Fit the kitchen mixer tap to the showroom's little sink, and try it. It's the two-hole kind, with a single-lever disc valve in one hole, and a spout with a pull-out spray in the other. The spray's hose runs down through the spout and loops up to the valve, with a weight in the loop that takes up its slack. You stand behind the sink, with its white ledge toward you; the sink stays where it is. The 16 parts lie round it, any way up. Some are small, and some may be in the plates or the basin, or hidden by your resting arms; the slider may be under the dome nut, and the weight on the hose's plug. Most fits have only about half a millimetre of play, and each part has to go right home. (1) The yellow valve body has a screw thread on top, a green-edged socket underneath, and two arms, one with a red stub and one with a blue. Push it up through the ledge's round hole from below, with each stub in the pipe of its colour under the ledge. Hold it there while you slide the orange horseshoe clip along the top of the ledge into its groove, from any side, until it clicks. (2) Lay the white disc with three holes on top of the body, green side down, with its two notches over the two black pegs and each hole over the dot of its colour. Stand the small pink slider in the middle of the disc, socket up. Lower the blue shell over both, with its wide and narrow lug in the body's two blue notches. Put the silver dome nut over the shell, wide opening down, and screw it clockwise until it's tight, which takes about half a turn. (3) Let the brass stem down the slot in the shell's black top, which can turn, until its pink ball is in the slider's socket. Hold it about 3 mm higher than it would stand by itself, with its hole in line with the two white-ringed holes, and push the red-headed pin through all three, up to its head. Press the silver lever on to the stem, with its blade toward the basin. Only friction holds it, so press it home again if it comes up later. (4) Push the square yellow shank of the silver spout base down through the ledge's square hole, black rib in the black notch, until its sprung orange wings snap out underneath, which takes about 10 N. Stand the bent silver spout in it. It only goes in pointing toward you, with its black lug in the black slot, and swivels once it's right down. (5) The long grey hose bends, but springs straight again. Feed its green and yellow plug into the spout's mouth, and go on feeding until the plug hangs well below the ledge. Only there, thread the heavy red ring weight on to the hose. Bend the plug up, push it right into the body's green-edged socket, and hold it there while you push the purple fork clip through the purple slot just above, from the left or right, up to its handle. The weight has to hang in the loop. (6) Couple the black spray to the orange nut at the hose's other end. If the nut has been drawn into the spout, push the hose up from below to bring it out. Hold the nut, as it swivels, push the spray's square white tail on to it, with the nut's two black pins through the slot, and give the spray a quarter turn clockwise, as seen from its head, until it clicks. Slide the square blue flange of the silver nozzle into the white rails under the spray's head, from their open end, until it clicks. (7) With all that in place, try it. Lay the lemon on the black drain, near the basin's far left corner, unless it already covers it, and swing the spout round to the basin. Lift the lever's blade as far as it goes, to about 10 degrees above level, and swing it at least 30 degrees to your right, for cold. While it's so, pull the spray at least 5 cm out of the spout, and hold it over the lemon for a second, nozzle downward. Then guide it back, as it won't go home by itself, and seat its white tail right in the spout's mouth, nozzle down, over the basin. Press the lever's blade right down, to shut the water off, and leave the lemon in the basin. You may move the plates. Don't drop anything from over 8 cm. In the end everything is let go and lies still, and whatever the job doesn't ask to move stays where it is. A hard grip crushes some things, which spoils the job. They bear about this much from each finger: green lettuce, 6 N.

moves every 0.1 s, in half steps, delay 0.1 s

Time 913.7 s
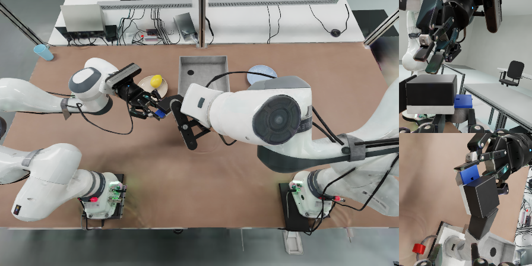C570 R491623316461578549465438571032e636566281 L466632314580502440441481421025e306624304

hold
L500502504
L501502505499502502490
L503504507
L505504508
L505502508
L507502509499504502490
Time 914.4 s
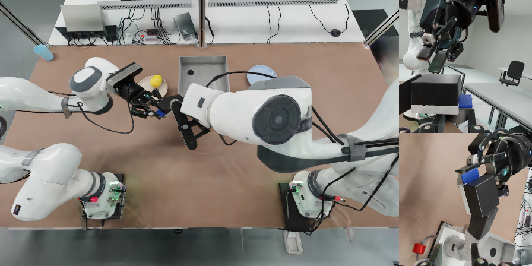C570 R491623316461578549465438571032e636566281 L467632315580502440441480421025e307624305

L503502507
L502502504
L501504503
L498504503
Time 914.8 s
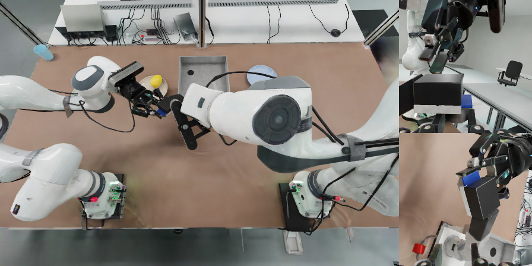C570 R491623316461578549465438571032e636566281 L468632315579502439440480422025e308623306

L498504503
L498504503
L498504503
L498504503
L498504503
L498504503
L499504502
hold
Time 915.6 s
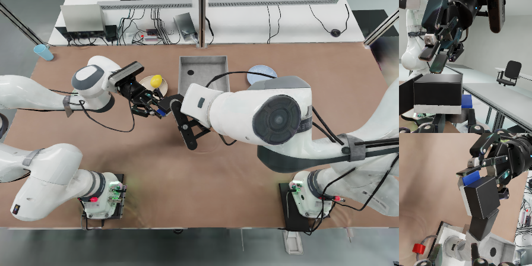C570 R491623316461578549465438571032e636566281 L467632315579502438440480423025e308623307

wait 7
L502502504
L505502508
L507502509501500498490
L508502510
L511502509
L511502509
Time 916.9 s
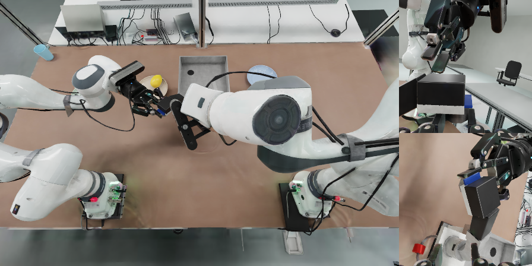C570 R491623316461578549465438571032e636566281 L468632316579502438440479423025e308623307

L509502508
L507502504
L505502503
L504502500
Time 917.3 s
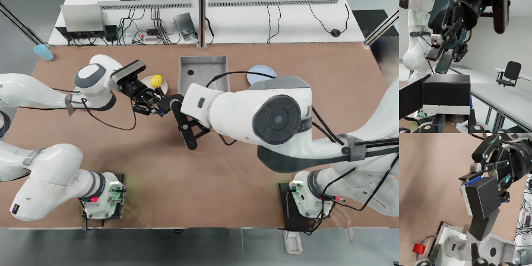C570 R491623316461578549465438571032e636566281 L469632317579502438440479423025e309623308

hold
hold
hold
hold
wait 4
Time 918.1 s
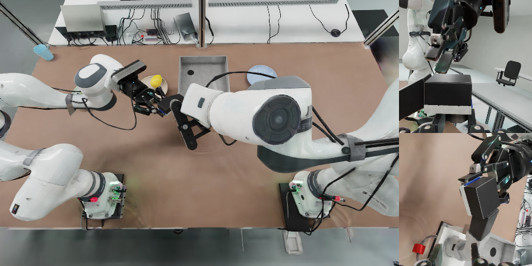C570 R491623316461578549465438571032e636566281 L469633317578502438440479423025e309623309

hold
hold
hold
hold
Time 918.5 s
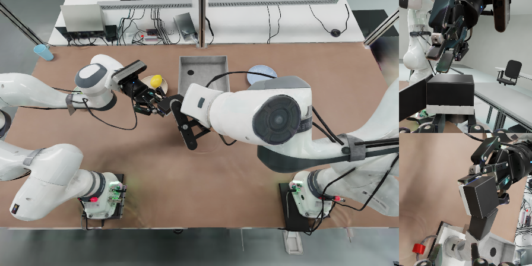C570 R491623316461578549465438571032e636566281 L469633318579502438440480423025e309623309

hold
L500498500501500498490
L501498503
L502498504
L506498506502500497490
L505498508
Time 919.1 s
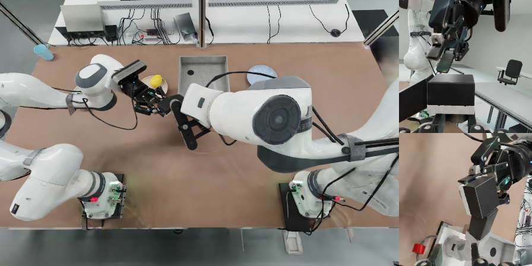C570 R491623316461578549465438571032e636566281 L469633318579502438440481422025e310623309

L507498509
L503498507
L502496504
L500496504
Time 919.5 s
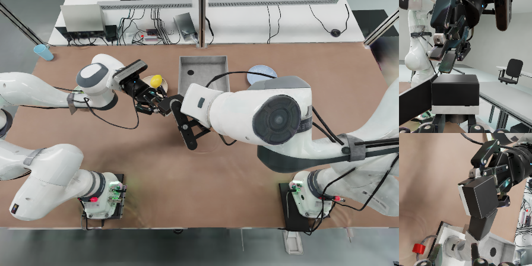C570 R491623316461578549465438571032e636566281 L470633318579502438440482422025e310623310

L500498504
L500498504
L500498504
L500498504
L500498504
L500498504
L498498503
L498498503
L500498504
L501498505
L500498507
L502498508
L504500509
L504500509
L504500509
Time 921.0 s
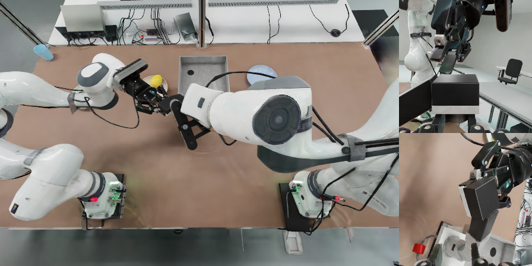C570 R491623316461578549465438571032e636566281 L471633319578502438439483422025e311623311

L504502509
L504502509
L502502508
L502502508
L502502508
L502502508
L502502508
L504502512
L507502516
L508500519
L511500521
L511502521
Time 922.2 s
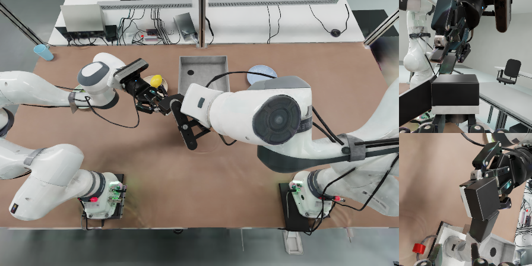C570 R491623316461578549465438571032e636566281 L471633319578502437439483423025e311623311

L509502520
L509502520
L509502520
L511502521
L509502520
L509502520
L509502520
L507504516
L504504512
L501506505
L499508502
L497508501
L497510498
L494510494
L494510494
L494510494
L493510496
L493510496
L493510496
L493510496
L493510496
L493510496
L493510496498496499515
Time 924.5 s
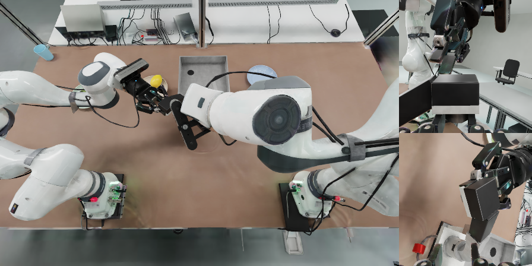C570 R491623316461578549465438571032e636566281 L471633319577502437438483424025e311623312

L493510496498496499515
L493508496498496499515
L494506494498496499508
L493500489
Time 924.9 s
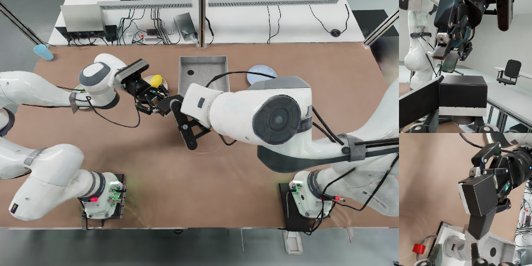C570 R491623316461578549465438571032e636566281 L471634320578502438439482423040e311624312

L493500489
L493500489
L493500489
L493500489
L493498489
L493498489
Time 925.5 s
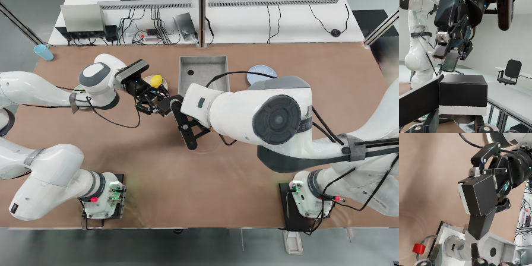C570 R491623316461578549465438571032e636566281 L471634320578502438439482423040e311624311

L493494489
L495492490
L495490490
L495490490
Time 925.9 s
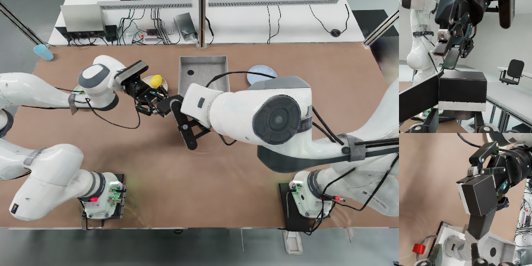C570 R491623316461578549465438570032e636566281 L471635319579502439440482422040e310624311

L495490490
L495490490
L495490490
L495490490
L495490492
L496490495
L498490496
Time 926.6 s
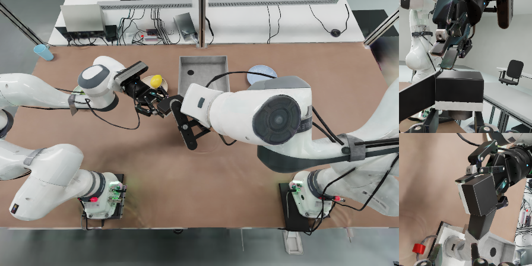C570 R491623316461578549465438570032e636566281 L470635319579502439440482422040e310624310

L498492496
L498492496
L498492496
L498492496
L498492496
L499494497
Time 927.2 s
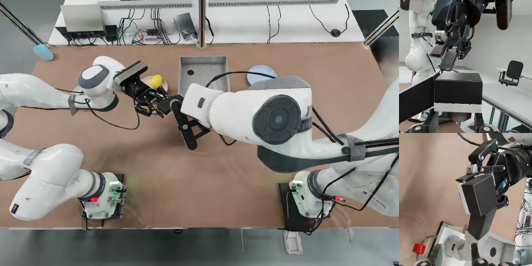C570 R491623316461578549465438570032e636566281 L470634318579501439440482422040e310625310

L498496499
hold
hold
hold
R504496505493502500500 L483500513499500502540
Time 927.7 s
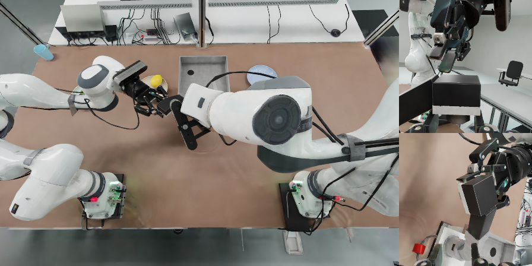C570 R491623316461578549465438570032e636566281 L470634318579501439440483422040e310625310

R507492511486504503500 L466500526499500502540
R515488518475508503500 L448508548503494507540
R519484523462508505500 L437514567506488513531
R523484521462506505500 L440518569507486516519
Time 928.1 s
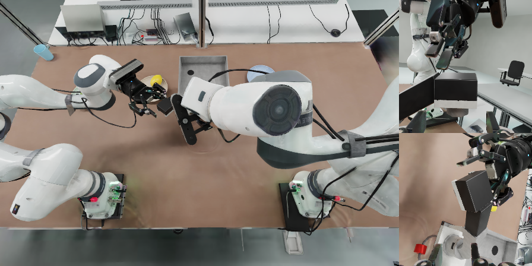C570 R491622318462580547468441575032e637566282 L466634322580501440441484421071e307625307

R528484524455506505500 L453528567510480527507
R533488520448506506500 L467540562513474536500
R535492519442508507500 L481554559515470544500
R538494518440508506500 L488568558517464550500
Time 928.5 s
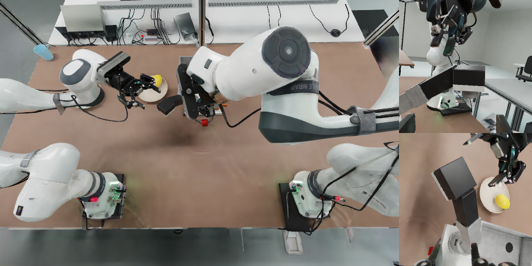C570 R494620325461586533476456586032e639567285 L457634332586508450452484414085e303623297

R538500514439506505500 L491578558517462552500
R536504510438504507500e535532577 L488584558516460554500
R535506507438504507500e533536581 L485588563515460553500
R535510504435504508500 L481588566514458555500
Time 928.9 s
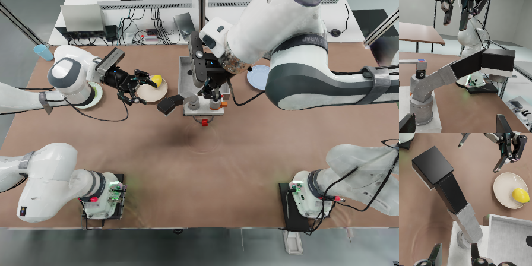C570 R499619333459590514485478597032e642569291 L455640340591527468472484405085e303612288

R534512502435502508500 L480588568512458554500
R531514502434502509500 L479588569510458553500
R529516501434502509500 L476588572510458553500
R528518500434502509500 L475590573509458552500
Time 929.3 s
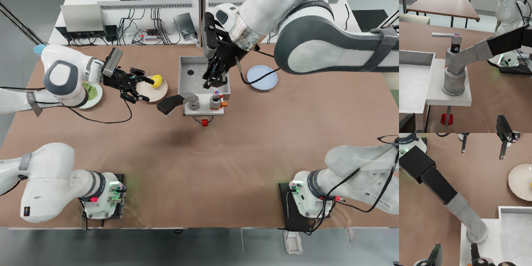C570 R503620339455589496493501600032e645572299 L453646348589543487493486401085e307601279

R526520499434500509500 L473590577509458552500
R524520498433500511500 L470592580506458552500
R521522496433500511500 L468592584506456552500
R521524496432500513500 L468594588506456552500
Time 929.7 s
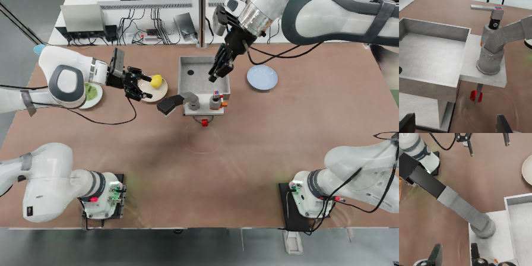C570 R508621346450583477500527596032e649577307 L450654357581559507516491402085e316588274

R519526495432500513500 L467596590503456553500
R517528494432500513500 L466596592501458552500
R507522481445498509500 L474578575500468542500
R503520479445498509500 L472574581500470539500
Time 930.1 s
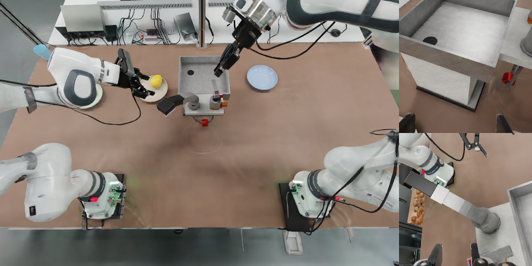C570 R514625353443571459503552585032e654585316 L445664368563574525539498408085e334574271

R502520478445498509500 L473570588498468538500
R501518475449498507500 L474562582498470534500
R504522481449498507500 L474566590497470536500
R504524481446498508500 L474570594497468536500
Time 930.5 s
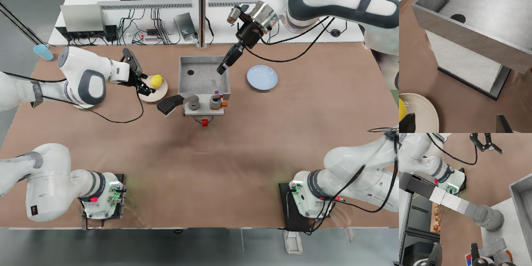C570 R517628357438560450504566575032e657592321 L441672376549581532552503414085e350568273

R502524480448498509500 L475568592496470535500
R501526482445498509500 L475572597494470534500
R500526481445498509500 L474576598490470532500
R500524481445498509500 L473578600490468529500
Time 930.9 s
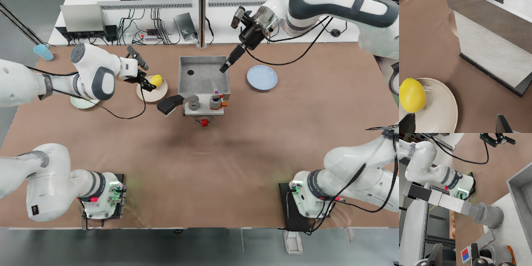C570 R520631361434550444506578562032e660597325 L437679386535587536563507423085e366566277

R500524481445496509500 L473578603486468527500
R500526481447496510500 L474578606486470524500
R499526483447496510500 L474578606484472523500
R491520476454494510500 L483564587487480518500
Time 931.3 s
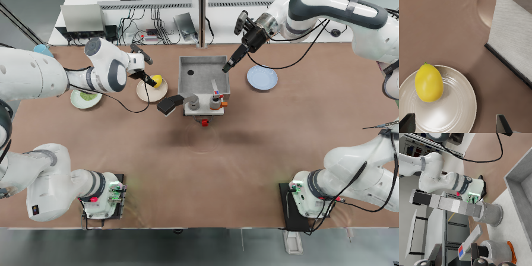C570 R523635365430537439506588547032e663604329 L432687397522591534575507434085e385568283

R493522477454496510500 L487562581486482515500
R491522476453496509500 L493560573485482510500
R493524477453496509500 L494558569484484507500
R492520474457494509500 L496552561487486506500
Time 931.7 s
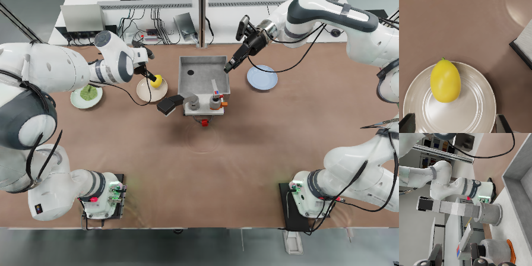C570 R525638369426526438505594534032e665610331 L428694407515594530581506442085e398573290

R492520474459494510500 L500548554488488504500
R491520472462492510500 L505546545489488503500
R491520472463492508500 L510542538489490503500
R489518468467492508500 L511540532492492502500
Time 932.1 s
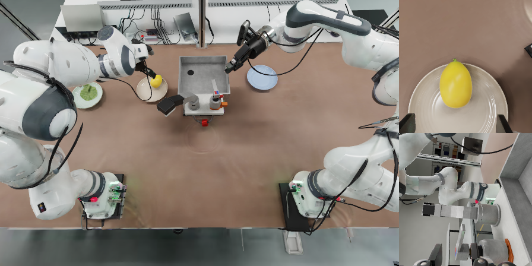C570 R527642372424517438503597523032e667615333 L426698413513596526585503447085e403577295

R487514467467492508500 L512538531492492502500
R487514464469492509500 L511538528492494502500
R487514464470490508500 L511538525492494502500
R487512464472490509500 L512536523492494502500
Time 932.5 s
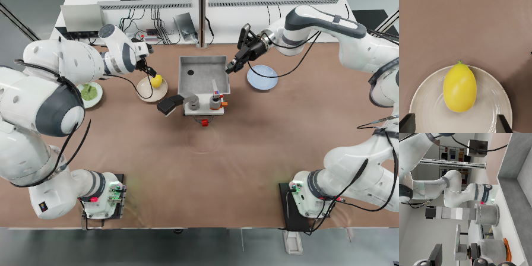C570 R528644373423512438502599516032e668619334 L425699416512596524587501450085e405580298

R487512464472490509500 L512536523492496502500
R484508460474490508500 L515534518493498503500
R484504457477490507500e490526513 L516532516
R482502456480488507500 L518530513
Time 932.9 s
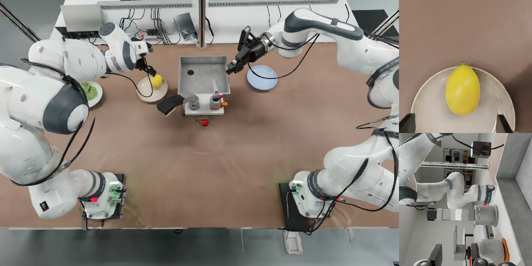C570 R528646375422508438501599512032e668621334 L424700418512597523588500452085e406581300

R483502455481488505500 L517528510
R483502455483488506500 L518528509
R483504455484488504500 L515528509
R483504455484488504500 L516528508
R483504455484488504500 L516528508
R483504455484488504500 L516528508
R483504455484488504500 L516528508
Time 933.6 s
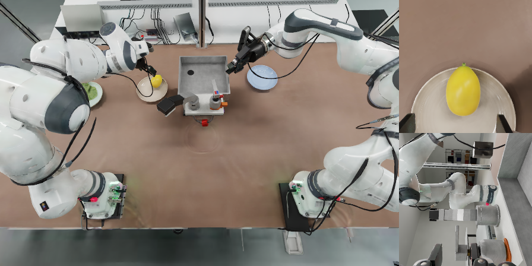C570 R528645374422506438500600510032e668621335 L424701418512597523588501452085e407582300

R481506461486490503500 L516528508
R483506471489494503500 L513528510
R490502482493496503500 L508524507
R497500489 L502520504
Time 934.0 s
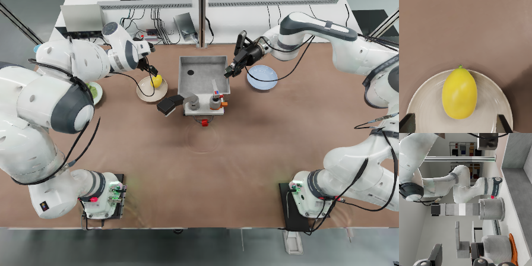C570 R526646370425503434499600505032e666622336 L426702419512597521588500452085e408583301

R501498494 L498512499
R503498495 L498506496
R503498495 L498504496
R503498495 L498504496
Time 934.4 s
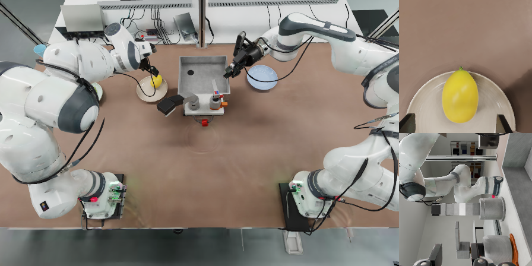C570 R526646370425502434499600505032e666623336 L427703420511597521588500452085e410585302

R503498495 L497506493
R503498495 L497506493
R502498497 L497506493
R502498497 L497506493
R502498497 L497506493
R502498497 L496506495
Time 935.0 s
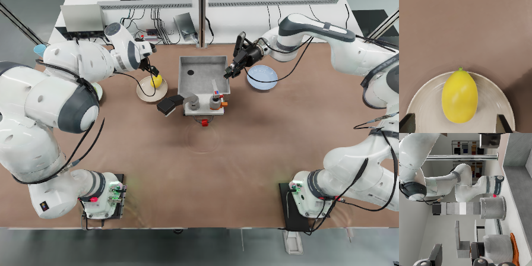C570 R526646369425501434498600504032e666623336 L427703420511597521588500452085e410585302

R502498497 L496504495
R502496497 L495504497
R502498497 L497502498
R502498497 L497502498
